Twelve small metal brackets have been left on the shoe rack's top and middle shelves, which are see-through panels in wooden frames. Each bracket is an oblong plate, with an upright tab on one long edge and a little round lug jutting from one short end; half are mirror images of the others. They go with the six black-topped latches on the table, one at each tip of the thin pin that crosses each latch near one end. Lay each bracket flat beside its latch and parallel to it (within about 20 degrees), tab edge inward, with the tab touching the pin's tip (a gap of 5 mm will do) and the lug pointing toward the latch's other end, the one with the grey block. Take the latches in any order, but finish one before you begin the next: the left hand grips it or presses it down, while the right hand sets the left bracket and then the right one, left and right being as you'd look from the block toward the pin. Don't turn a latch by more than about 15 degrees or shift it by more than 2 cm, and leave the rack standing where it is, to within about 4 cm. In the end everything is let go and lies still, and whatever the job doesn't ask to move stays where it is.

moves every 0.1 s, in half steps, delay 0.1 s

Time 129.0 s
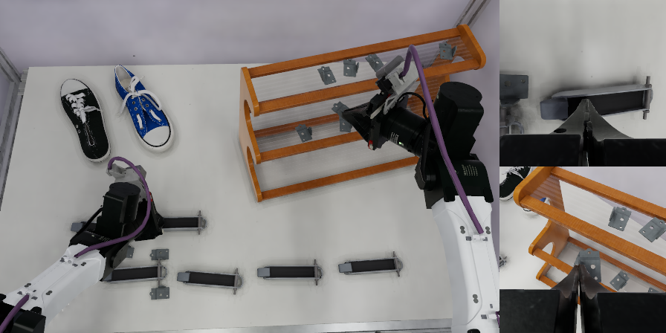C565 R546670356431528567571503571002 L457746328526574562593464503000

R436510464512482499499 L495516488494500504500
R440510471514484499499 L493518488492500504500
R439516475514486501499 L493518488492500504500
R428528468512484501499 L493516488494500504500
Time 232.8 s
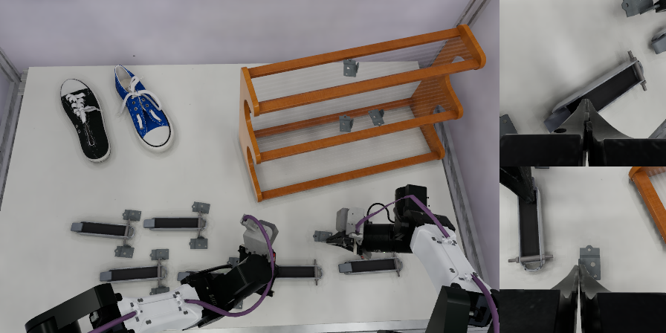C565 R549735313414549514513493599002 L524745300560558555580458457000

R480506463487496509499 L490516495498500508500
R480504463487496509499 L490518495498500508500
R482504461485496509499 L492516496498500506500
R482502461485496509499 L492516496498500506500
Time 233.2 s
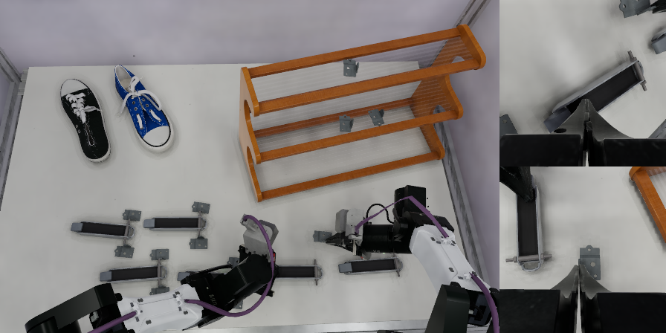C565 R549736313414548515512492599002 L524745300560558555580458457000

R484500465487496509499 L492516496498500506500
R487498473490496507499 L490518495498500508500
R493498484494498504499 L490518495498500508500
R496498492 L490516495498500508500
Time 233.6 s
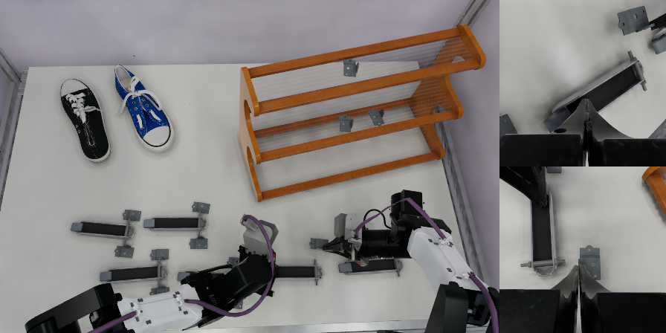C565 R547736309412546511511498599002 L524745300560558555580458457000

L490516495498500506500
L490516495498500506500
L492516496498500506500
L490516495498500508500
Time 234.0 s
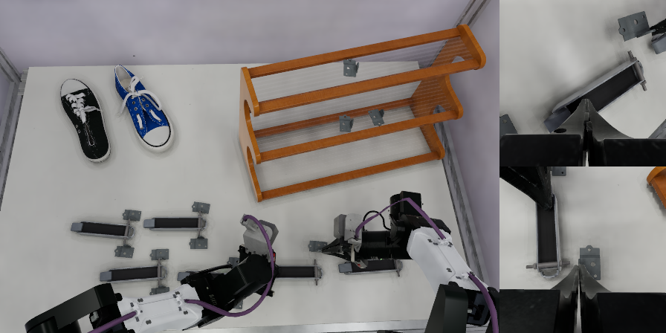C565 R547736308411545510511499599002 L524745300560558555580458457000

L490516495498500508500
R502518508502498500499 L490516495498500506500
R499534512504498498499 L492516496498500506500
R499542516 L492516496498500506500
R497544512 L490516495498500508500
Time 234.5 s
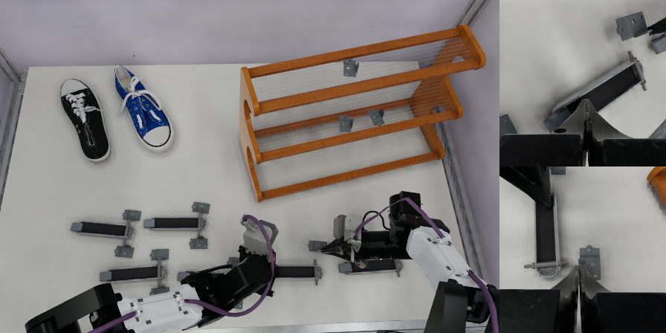C565 R546738308411545509510499599002 L524745300560558555580458457000

R497536510502498500499 L490516495498500508500
R500528508 L490516495498500506500
R500522506 L492516496498500506500
R498516504 L492516496498500506500
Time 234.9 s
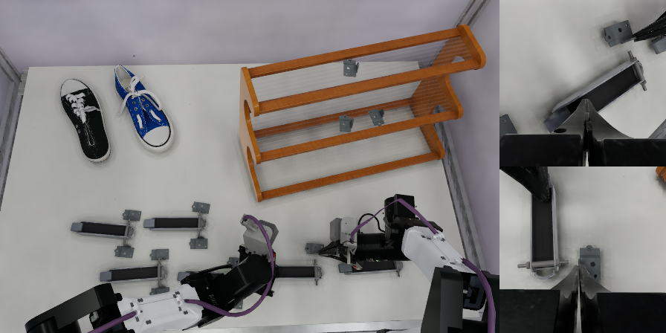C565 R546742308411545508509499600002 L524745300560558555580458457000

R498512500 L490516495498500508500
R498510498 L490516495498500508500
R498508496 L490516495498500506500
R498506494 L492516496498500506500
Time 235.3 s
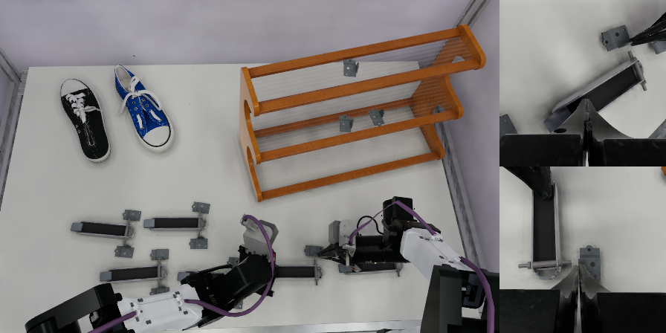C565 R546744307411545508509499600002 L524745300560558555580458457000

R500504494 L492516496498500506500
R502502496502502500499 L490516493498500508500
L490516495498500508500
L490516495498500508500
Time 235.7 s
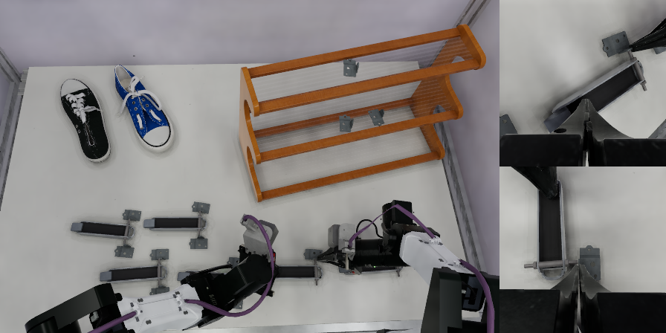C565 R545744306411545508508499600002 L524745300560558555580458457000

L492516496498500506500
L492516496498500506500
L492516496498500506500
L490516495498500506500
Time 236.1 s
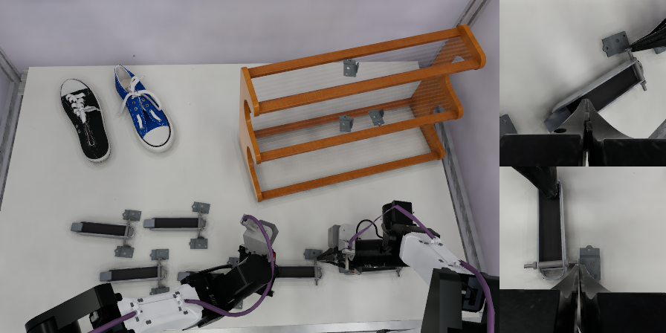C565 R545744306411545508508499600002 L524745300560558555580458457000

L490516495498500508500
L490516495498500508500
L490516495498500508500
L492516496498500506500
L492514496498500506500
L492514496498500506500
L490516495498500506500
R502500500500500500514 L490516495498500506500
R502500500500500500511 L490516495498500506500
R502500500500500500509 L490518493498500508500
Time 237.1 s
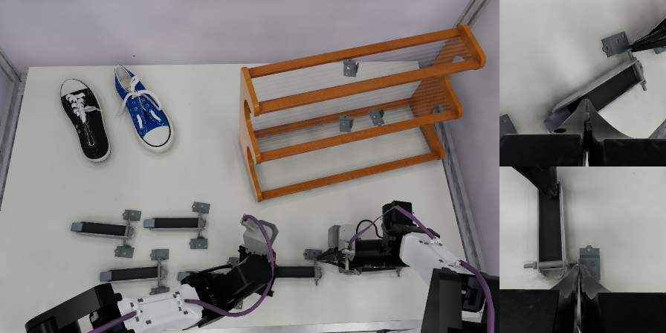C565 R545744306411545508509499600008 L524745300560558555580458457000

L490516495498500508500
L490516495498500508500
L490516495498500506500
R508492498 L492516496498500506500
R516484499 L492516496498500506500
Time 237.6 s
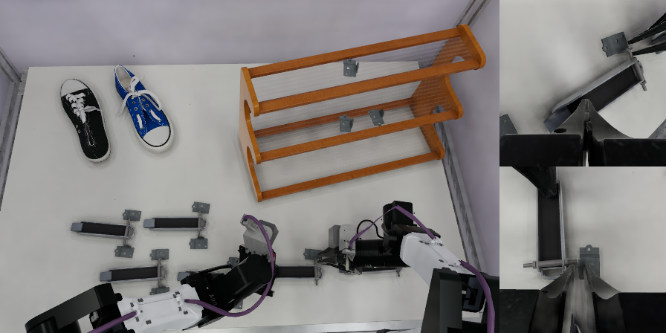C565 R546744306411545508509499600013 L524745300560558555580458457000

R522470499 L490516495498500508500
R524458501 L490516493498500508500
R524446507494504498506 L490516495498500506500
R523436511486510497506 L492516496498500506500
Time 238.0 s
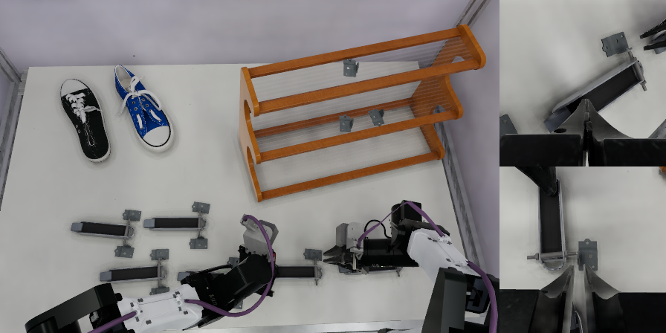C565 R549741306411545510510499599014 L524745300560558555580458457000

R526422535484522493505 L492516496498500506500
R529416558480532491500 L490516495498500508500
R530408576480542491500 L490516495498500508500
R531402588478548491500 L490516495498500508500
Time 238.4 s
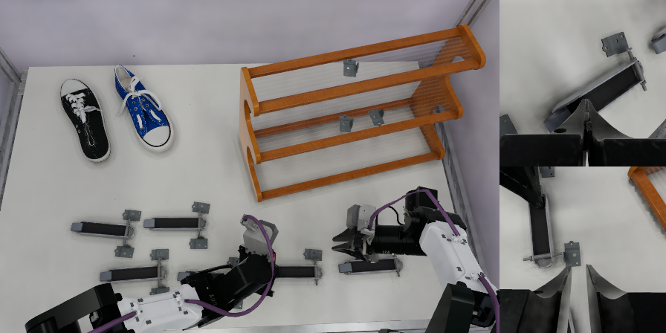C565 R552729313412545517519502598018 L524745300560558555580458457000

R535400594481554487500 L492516496498500506500
R536396602483558485500 L492514496498500506500
R536398606487562483500 L492514496498500506500
R532398610489564481500 L490516495498500506500
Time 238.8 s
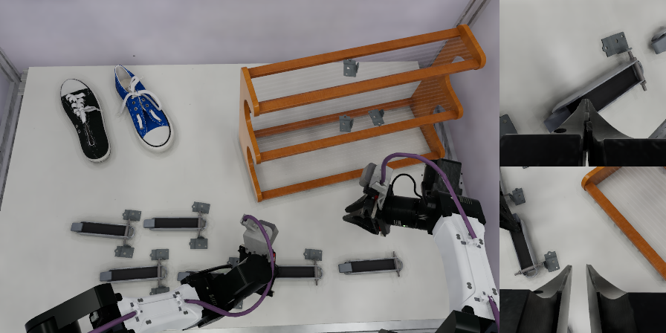C565 R556714325419549532541508591018 L524745300560558555580458457000

R528398612493566482500 L490516495498500506500
R528396614495568482500 L490516495498500506500
R526398614497572484500 L490516493498500508500
R526404616497574486500 L490516495498500508500
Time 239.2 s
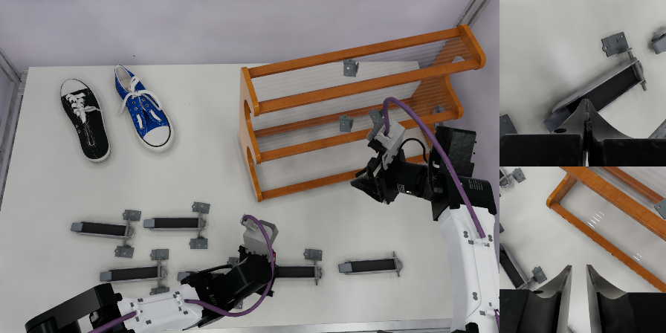C565 R558698339433555549563508577018 L524745300560558555580458457000

R526410614499576488500 L490516495498500508500
R528410612503576490500 L492516496498500506500
R530410608506578492500 L492516496498500506500
R528410604508578492500 L492516496498500506500
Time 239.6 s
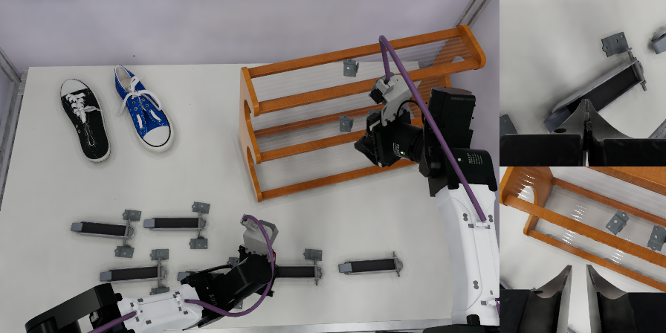C565 R559685353451559564582506557018 L524745300560558555580458457000

R527414600508578492500 L490516495498500506500
R525416597510578493500 L490516495498500508500
R521420597514578495500 L490516495498500508500
R517422597518576495500 L490516495498500508500
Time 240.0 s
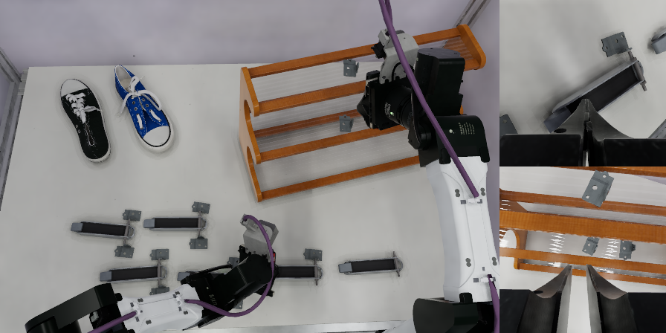C565 R559673366473559576595503532018 L524745300560558555580458457000

R515436583518566497500 L492516496498500506500
R516450567518556497500 L492514496498500506500
R519462547516546499500 L492516496498500506500
R520464537516540499500 L490516495498500506500
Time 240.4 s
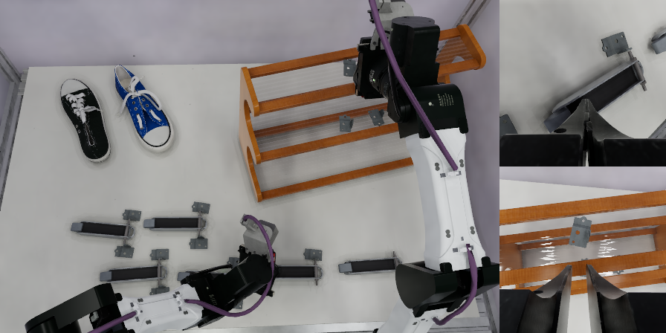C565 R557667377491557582599501511018 L524745300560558555580458457000

R514460533518532499500 L490516495498500506500
R512464531518528499500 L490516495498500508500
R510470531518524499500 L490516495498500508500
R508474532518522499500 L490516495498500508500
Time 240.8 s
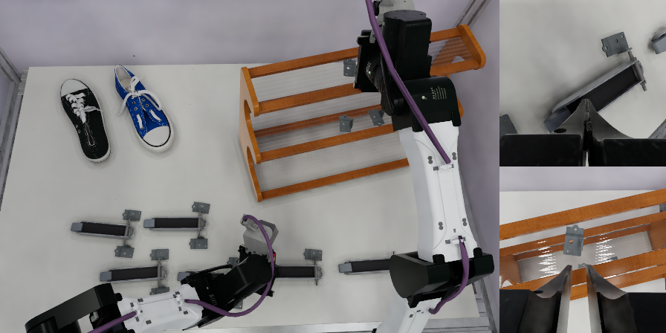C565 R558667380498556583600501501018 L524745300560558555580458457000

R506476536518522499500 L492516496498500506500
R504472534518520499500 L492516496498500506500
R504468532520518499500 L492514496498500506500
R507462526520516499500 L490516495498500506500
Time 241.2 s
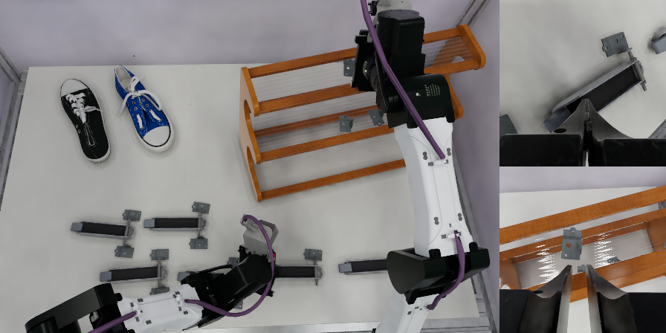C565 R558669382501557582600500498018 L524745300560558555580458457000

R507458522522514499500 L490516495498500508500
R507458522522514499500 L490516495498500508500
R507458522522514499500 L490516495498500508500
R507462518520514499500 L492516496498500506500
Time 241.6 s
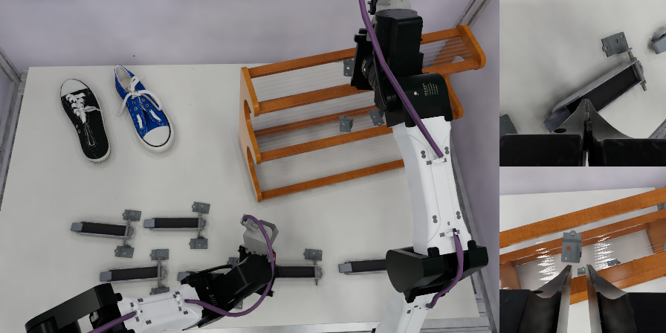C565 R558668383503556583600500497018 L524745300560558555580458457000

R507468514516510499500 L492514496498500506500
R508476508510508499500 L492516496498500506500
R508484502506504498500 L490516495498500506500
R504490498 L490516495498500506500
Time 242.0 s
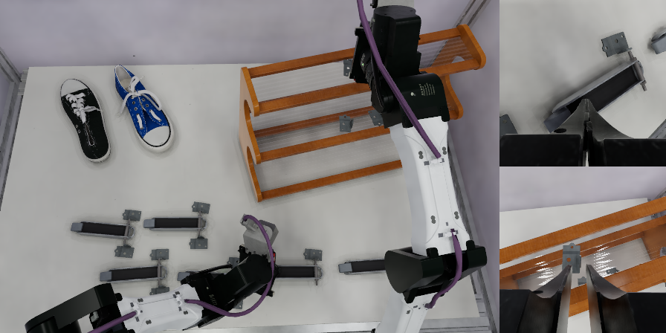C565 R559665385507550586600500492018 L524745300560558555580458457000

R500492498 L490516495498500508500
R500494496 L490518493498500508500
R498494496 L490516495498500508500
R498494496 L490516495498500506500
R498496496 L492516496498500506500
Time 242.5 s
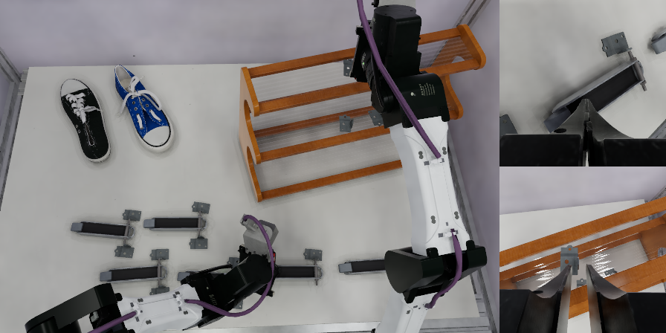C565 R559665385508549587600500491018 L524745300560558555580458457000

R498498496 L492516496498500506500
R498500496 L490516495498500508500
R498500496 L490516495498500508500
R498500496 L490516495498500506500
R498500496 L492516496498500506500
R498502496 L492516496498500506500
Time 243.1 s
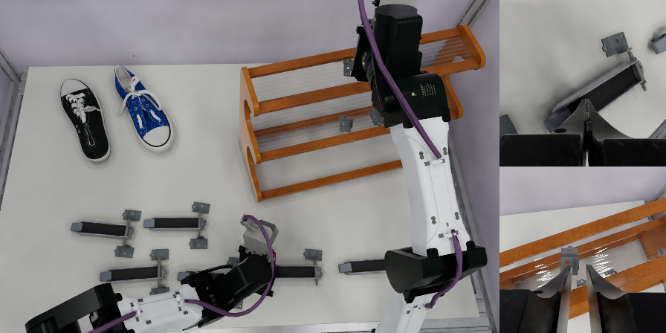C565 R559664385508549587600500491018 L524745300560558555580458457000

L490516495498500508500
L490516495498500508500
L490516495498500508500
R497510510502500502500 L492516496498500506500
R497520520506500502500 L492514496498500506500
R495526524506500502500 L492514496498500506500
R495532522 L490516495498500506500
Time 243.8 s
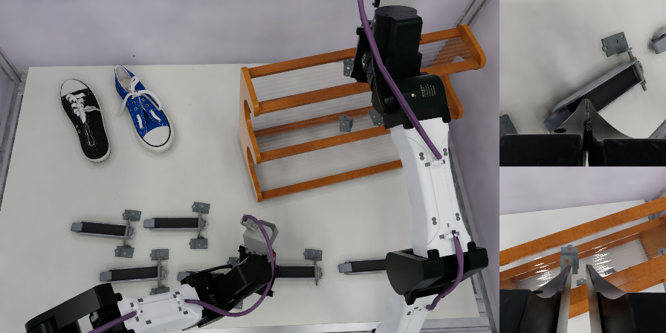C565 R559665385508549587600500491018 L524745300560558555580458457000

R497524520504500502500 L490516495498500506500
R497520514 L490516495498500508500
R497510512 L490516495498500508500
R500512508 L490516495498500508500
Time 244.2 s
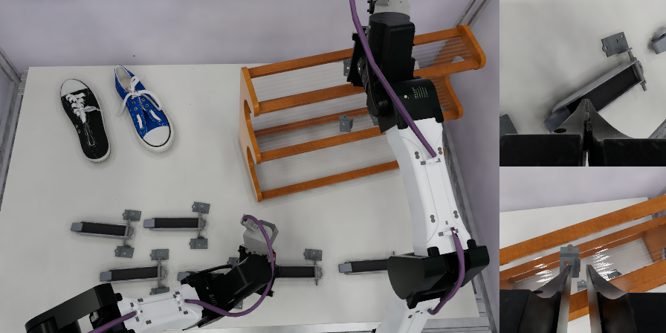C565 R559670386508550586600500491018 L524745300560558555580458457000

R500516506502500500500 L492516496498500506500
R500516506 L492514496498500506500
R500516508 L492514496498500506500
R500516508 L490516495498500506500
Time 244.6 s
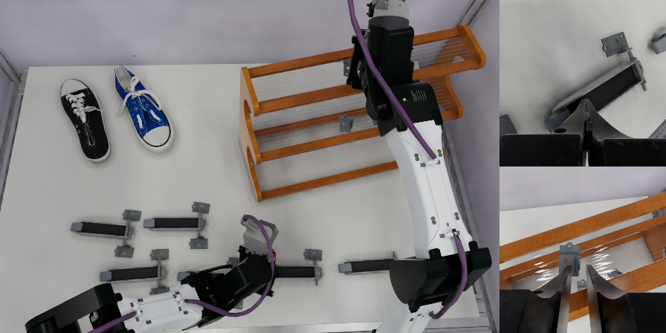C565 R559671386508550586600500491018 L524745300560558555580458457000

R500514508 L490516495498500506500
R500510508 L490516495498500506500
R500506508 L490518495498500508500
R500506508 L490516495498500508500
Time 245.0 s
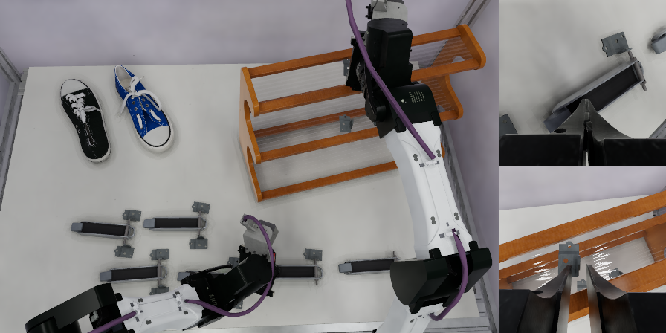C565 R559672386508550586600500491018 L524745300560558555580458457000

R500506506 L490516495498500508500
R500508506 L490516495498500506500
R500508506 L492516496498500506500
R500504506 L492516496498500506500
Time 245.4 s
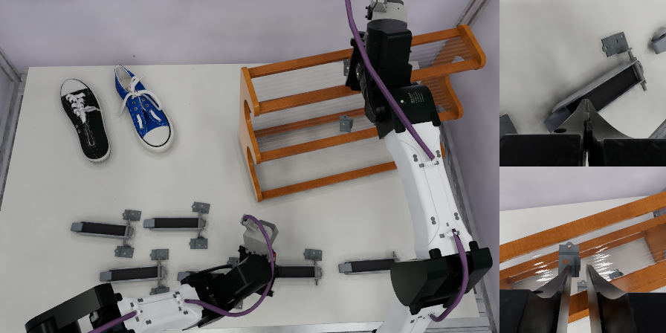C565 R559673386508549587600500491018 L524745300560558555580458457000

L490516495498500508500
L490516495498500508500
L490516495498500508500
L492516496498500506500
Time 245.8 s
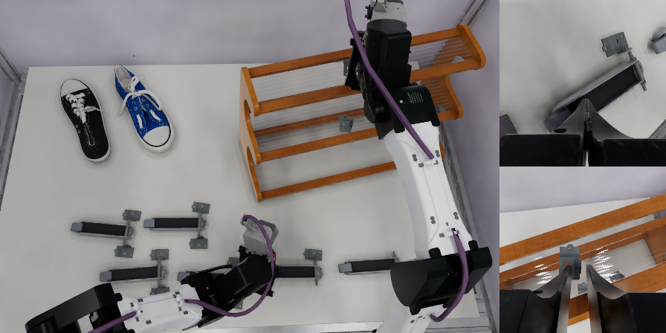C565 R559672387508548587600500491018 L524745300560558555580458457000

L492514496498500506500
L492514496498500506500
L490516495498500506500
L490516495498500506500
L490516495498500506500
L490516495498500508500
R502502500498500500482 L490518495498500508500
R502504500496500500482 L490516495498500508500
R502502500498500500489 L490516495498500506500
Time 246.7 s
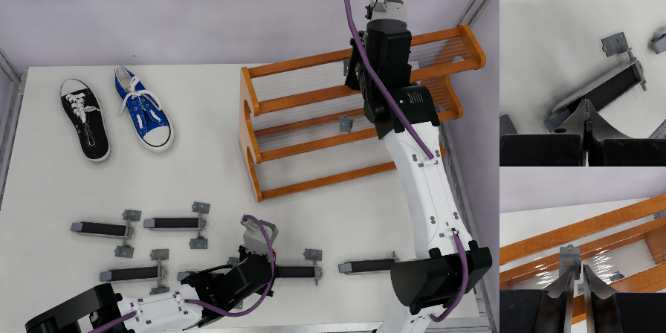C565 R559672387508548587600500491007 L524745300560558555580458457000

L492516496498500506500
L492516496498500506500
L490516495498500508500
R502494500 L490516495498500508500
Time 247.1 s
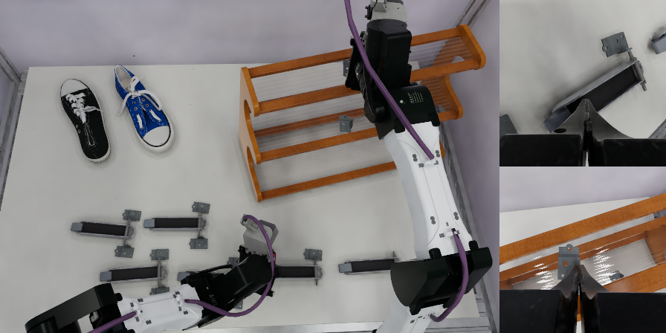C565 R559672387508549587600500491002 L524745300560558555580458457000

R502484502 L490516495498500508500
R502472502 L492516496498500506500
R500464500 L492514496498500506500
R500462492 L492514496498500506500
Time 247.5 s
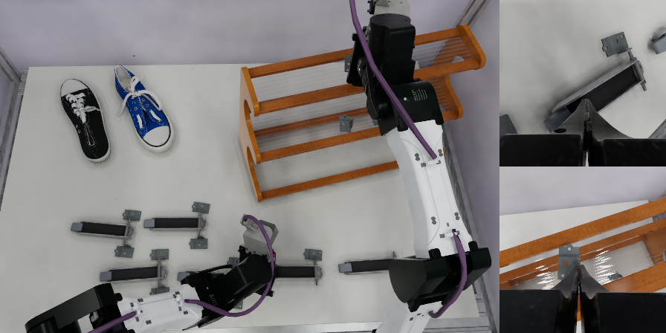C565 R559668387507547588600500492002 L524745300560558555580458457000

R501462484494500500499 L490516495498500506500
R501474478492500498499 L490516495498500506500
R499486476490500497499 L490516495498500506500
R499508480488500497499 L490516495498500508500
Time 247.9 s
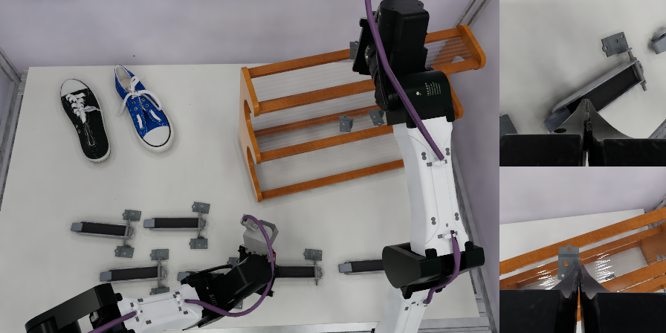C565 R559658386507545589600501492002 L524745300560558555580458457000

R497518490488500497499 L490518495498500508500
R496524496490500497499 L490516495498500508500
R494520500494500500499 L492516496498500506500
R494516500 L492516496498500506500
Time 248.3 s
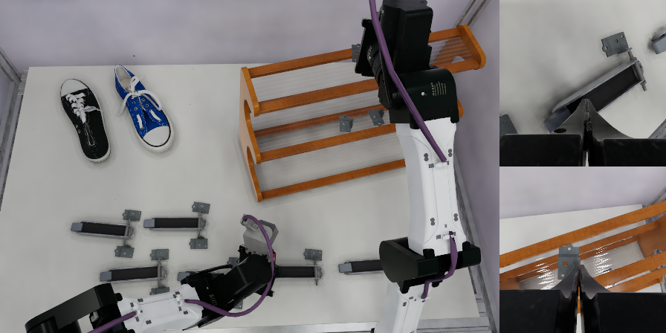C565 R559658384507548588600500492002 L524745300560558555580458457000

R494514502 L492516496498500506500
R494504500 L490516495498500508500
R494494500 L490516495498500508500
R496492500 L490516495498500508500
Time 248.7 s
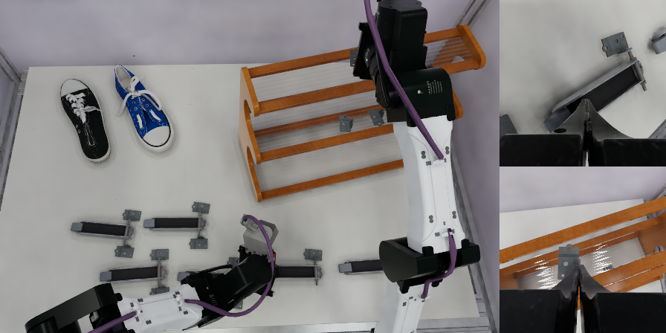C565 R559661384507551586600499492002 L524745300560558555580458457000

R498486500 L492516496498500506500
R500486500 L492514496498500506500
R502482496 L492514496498500506500
R502484496 L490516495498500506500
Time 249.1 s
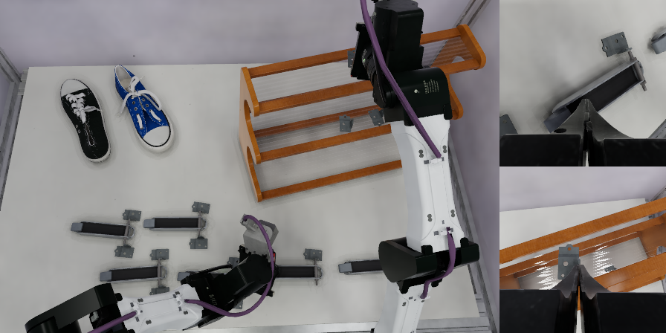C565 R558662384507551586600499492002 L524745300560558555580458457000

R502484496 L490516495498500506500
R502490496 L490516495498500506500
L490516495498500508500
R500504502 L490516495498500508500
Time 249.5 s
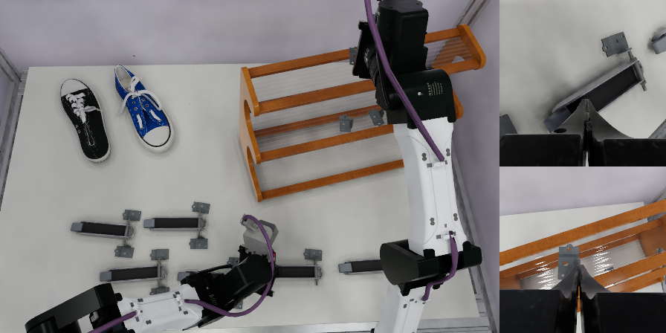C565 R558659384507549587600500492002 L524745300560558555580458457000

R500508502 L490516495498500508500
R500508502 L490516495498500506500
R500508502 L492516496498500506500
R500506496496494498499 L492516496498500506500
R499506490496488498499 L490516495498500508500
R494506472494476498499 L490516495498500508500
R492506456494466496499 L490516495498500508500
